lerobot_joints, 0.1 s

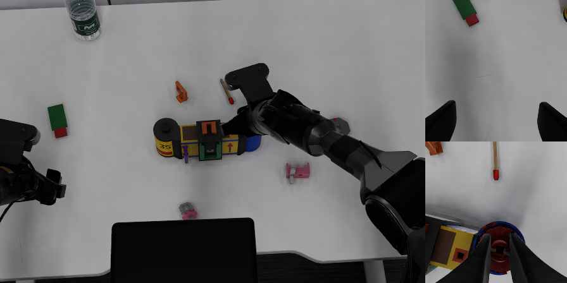R joints 37 105 -67 -19 33 31, 374 -83 99, 48 15 -87, 29 -96 0, 15. L joints 6 59 -39 -14 50 28, 237 288 174, 45 -13 -88, -27 -96 0, 66. Camera -193 17 1144, 45 -2 -89, -5 -100 0
{"right_j1.pos": 36.5, "right_j2.pos": 105.3, "right_j3.pos": -67.3, "right_j4.pos": -18.9, "right_j5.pos": 32.6, "right_j6.pos": 31.5, "right_grip.pos": 15, "left_j1.pos": 6.2, "left_j2.pos": 58.8, "left_j3.pos": -39.1, "left_j4.pos": -14.2, "left_j5.pos": 49.7, "left_j6.pos": 28.0, "left_grip.pos": 66}

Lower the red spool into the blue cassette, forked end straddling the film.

{"right_j1.pos": 36.8, "right_j2.pos": 105.9, "right_j3.pos": -67.3, "right_j4.pos": -20.4, "right_j5.pos": 32.6, "right_j6.pos": 33.3, "right_grip.pos": 0, "left_j1.pos": 6.2, "left_j2.pos": 58.8, "left_j3.pos": -39.1, "left_j4.pos": -14.2, "left_j5.pos": 49.7, "left_j6.pos": 28.0, "left_grip.pos": 67}
